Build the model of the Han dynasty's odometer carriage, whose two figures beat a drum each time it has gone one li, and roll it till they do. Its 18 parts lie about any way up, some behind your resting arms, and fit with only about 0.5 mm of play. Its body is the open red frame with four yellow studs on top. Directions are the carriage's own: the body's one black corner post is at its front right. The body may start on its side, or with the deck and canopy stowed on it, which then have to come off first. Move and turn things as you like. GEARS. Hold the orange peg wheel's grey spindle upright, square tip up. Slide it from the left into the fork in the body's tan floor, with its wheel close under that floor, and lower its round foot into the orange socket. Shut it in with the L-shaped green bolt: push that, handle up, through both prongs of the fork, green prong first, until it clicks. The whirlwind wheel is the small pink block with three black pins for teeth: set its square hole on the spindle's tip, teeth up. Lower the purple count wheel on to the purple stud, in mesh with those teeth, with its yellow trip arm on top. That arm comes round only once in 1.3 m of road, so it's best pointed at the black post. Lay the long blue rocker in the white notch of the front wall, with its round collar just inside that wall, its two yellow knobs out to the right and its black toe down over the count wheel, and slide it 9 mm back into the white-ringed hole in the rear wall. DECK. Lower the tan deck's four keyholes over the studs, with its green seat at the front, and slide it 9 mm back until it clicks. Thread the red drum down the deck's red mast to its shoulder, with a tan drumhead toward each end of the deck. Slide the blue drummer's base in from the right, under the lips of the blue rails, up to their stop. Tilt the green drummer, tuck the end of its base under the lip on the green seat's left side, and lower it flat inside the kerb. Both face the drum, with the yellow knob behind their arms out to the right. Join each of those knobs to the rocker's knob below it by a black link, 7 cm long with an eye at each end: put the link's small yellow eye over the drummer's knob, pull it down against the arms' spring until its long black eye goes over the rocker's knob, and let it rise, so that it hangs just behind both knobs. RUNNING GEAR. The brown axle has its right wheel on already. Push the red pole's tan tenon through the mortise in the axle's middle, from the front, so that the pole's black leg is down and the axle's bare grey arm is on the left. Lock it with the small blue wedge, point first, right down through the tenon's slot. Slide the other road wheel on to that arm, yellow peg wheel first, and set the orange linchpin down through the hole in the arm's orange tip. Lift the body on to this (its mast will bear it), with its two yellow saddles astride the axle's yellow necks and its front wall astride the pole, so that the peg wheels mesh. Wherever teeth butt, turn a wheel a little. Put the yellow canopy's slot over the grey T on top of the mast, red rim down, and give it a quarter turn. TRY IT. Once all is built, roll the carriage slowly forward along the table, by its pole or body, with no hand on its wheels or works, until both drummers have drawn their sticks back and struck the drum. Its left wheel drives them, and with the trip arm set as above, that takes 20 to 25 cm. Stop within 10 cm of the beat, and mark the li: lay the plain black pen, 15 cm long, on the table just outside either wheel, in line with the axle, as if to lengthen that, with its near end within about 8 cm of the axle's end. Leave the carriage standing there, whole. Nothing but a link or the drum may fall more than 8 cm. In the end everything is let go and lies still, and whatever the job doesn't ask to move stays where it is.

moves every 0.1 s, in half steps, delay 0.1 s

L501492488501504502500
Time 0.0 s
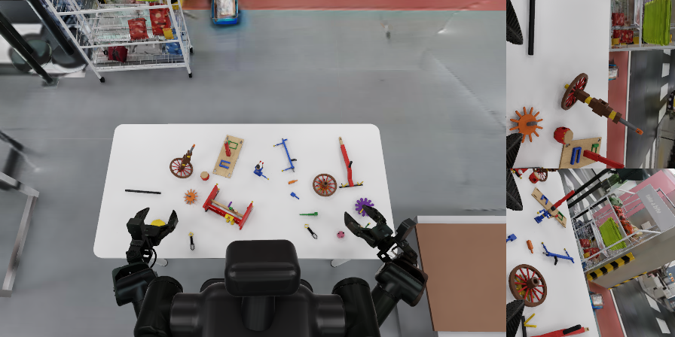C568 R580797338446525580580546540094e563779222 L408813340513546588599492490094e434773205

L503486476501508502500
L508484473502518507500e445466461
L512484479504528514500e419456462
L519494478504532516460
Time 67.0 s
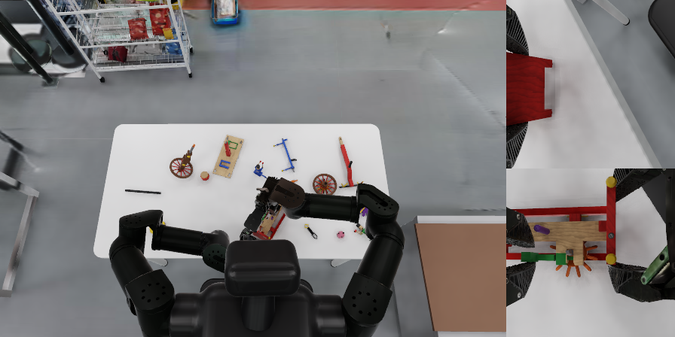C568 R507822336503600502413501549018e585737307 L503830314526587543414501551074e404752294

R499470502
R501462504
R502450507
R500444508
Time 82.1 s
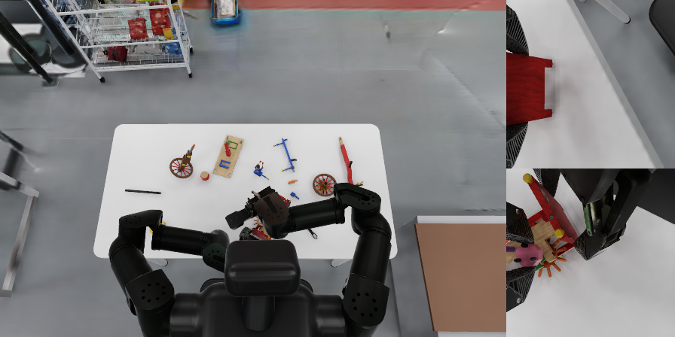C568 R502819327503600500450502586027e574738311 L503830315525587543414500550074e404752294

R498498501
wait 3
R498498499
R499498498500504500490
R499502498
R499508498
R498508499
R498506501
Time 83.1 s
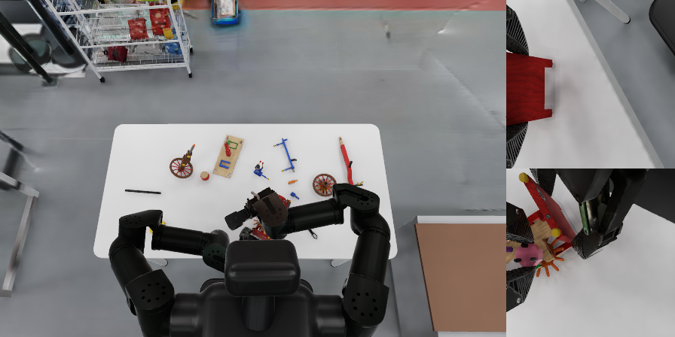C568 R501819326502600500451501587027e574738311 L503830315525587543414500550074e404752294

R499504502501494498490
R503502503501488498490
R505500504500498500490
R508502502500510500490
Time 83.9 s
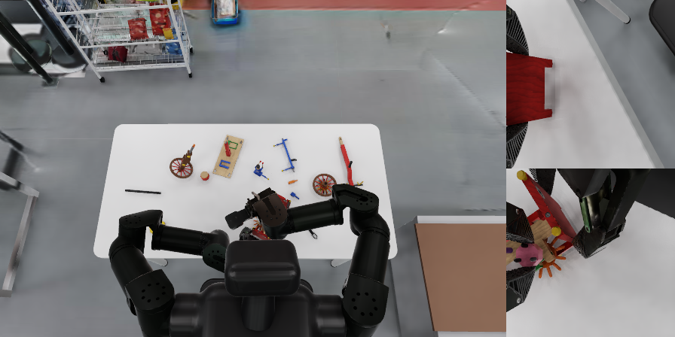C568 R502820326503600500453501588027e574739311 L503830315525587543414500550074e404752294

R497502495500492500490e504508495
R497502497500482500490e507504496
R500504500498496499490
R501504502498510499490
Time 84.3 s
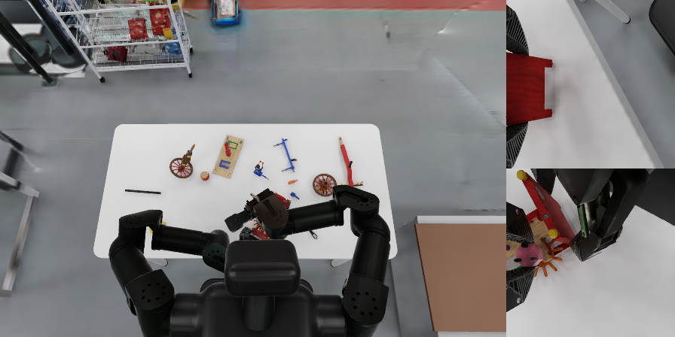C568 R501821326503600501448501585027e574740311 L503830315525587543414500550074e404752294

R501504502500514500490
R501502502500514500490
R502500501500504500490
R502500501500494500490
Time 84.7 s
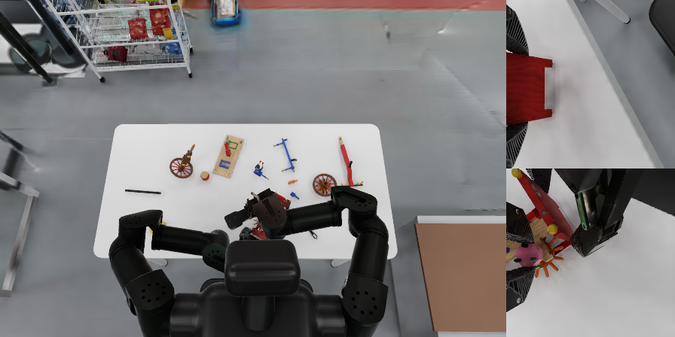C568 R501821326503600500454501589027e573741310 L503830315525587543414500550074e404752294

R504500501500490500490
R504500501500490500490
R502502501500498500490
R502502501500506500490
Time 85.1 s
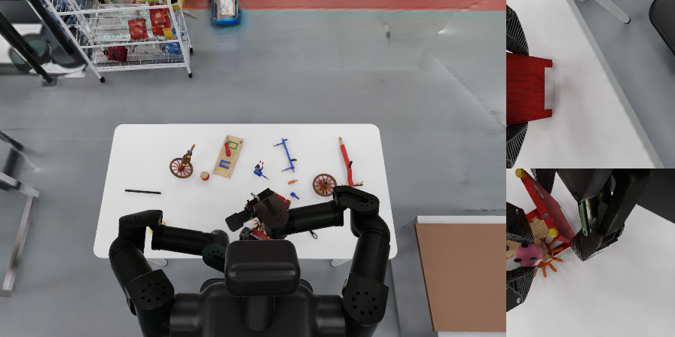C568 R501821326502600500448501586027e574740310 L503830315525587543414500550074e404752294

R501502498500506500490
hold
hold
hold
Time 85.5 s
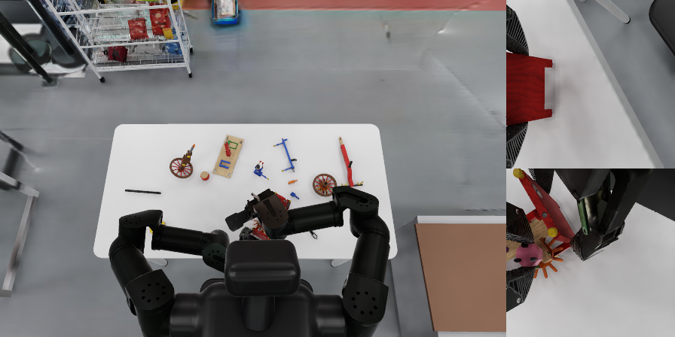C568 R502822326503600500450501587027e574741310 L503830315525587543414500550074e404752294

hold
R500502500
R500504500
R500506500499500498490
R500508500
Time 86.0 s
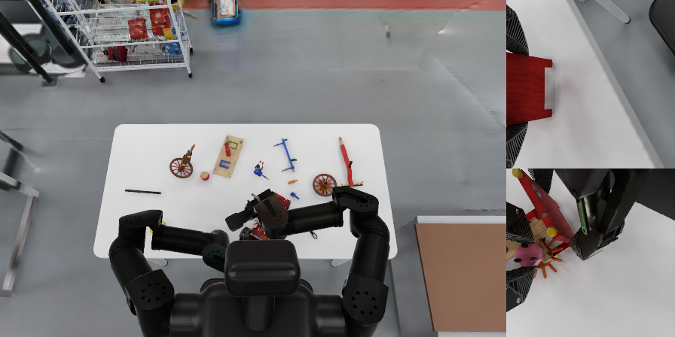C568 R501822326503600500451501587027e574741310 L503830315525587543414500550074e404752294

R500506500
hold
hold
hold
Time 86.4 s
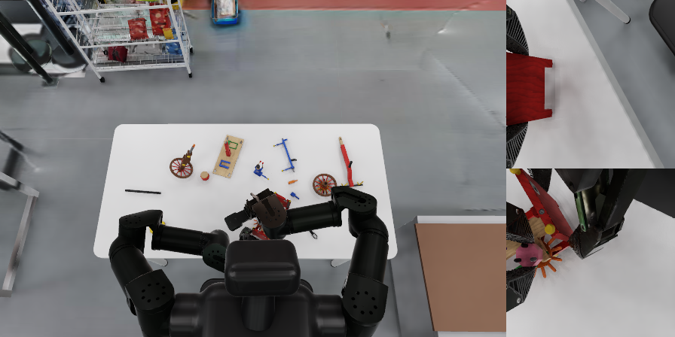C568 R501823327503600500451502587027e573741310 L503830315525587543414500550074e404752294

R501502498501500498514
R501500498500500500511
R500500500500498500509
hold
hold
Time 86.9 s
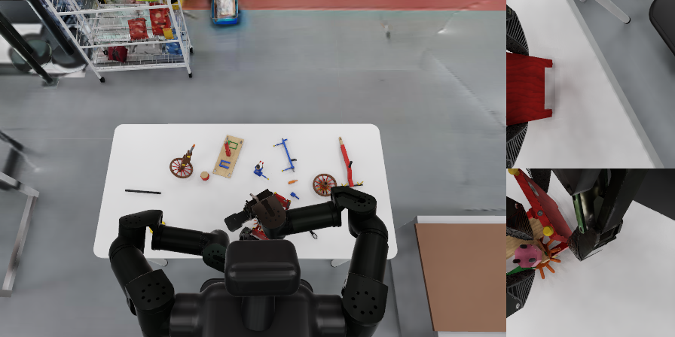C568 R501823326504600500450502587036e573741310 L503830315525587543414500550074e404752294

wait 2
R502490501
R500482500
R500472500
R498466499
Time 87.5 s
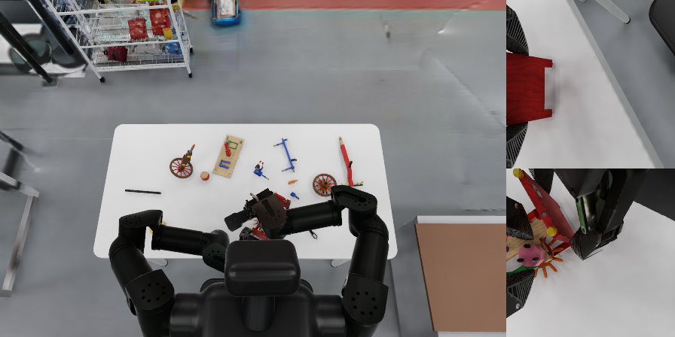C568 R501820326504600500450502587036e573739311 L503830315525587543414500550074e404752294

R498454501
R498448499
R498466501
R500488500
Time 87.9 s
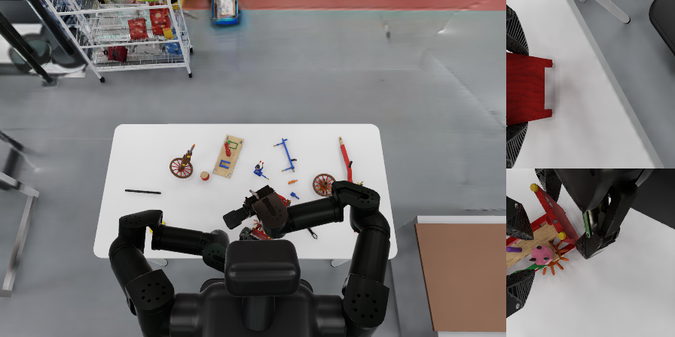C568 R501813326504600500450502587036e573735313 L503830315525587543414500550074e404752294

hold
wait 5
R503496505
R504494507
R508488515
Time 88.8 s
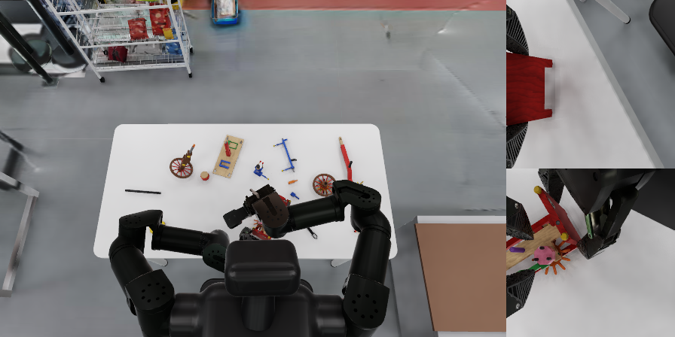C568 R502811327504600500450502587036e574734313 L503830315525587543414500550074e404752294

R512484518
R516480525502502501491
R517478528500502500491
R520472533500500500492
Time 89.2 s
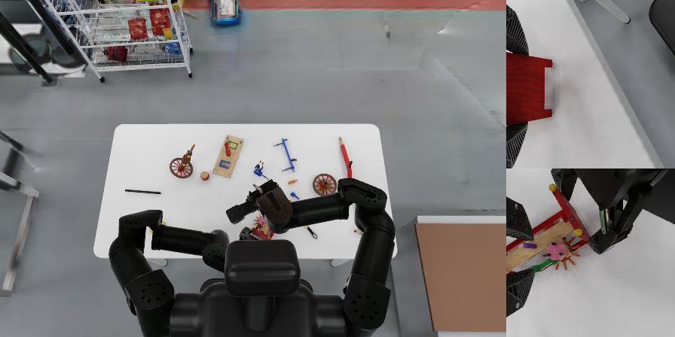C568 R505808330504600500450502587030e577732313 L503830315525587543414500550074e404752294

R522468538
R524470540496494505500
R522474540493490510500e545474488
R519484537487486515500e546482484
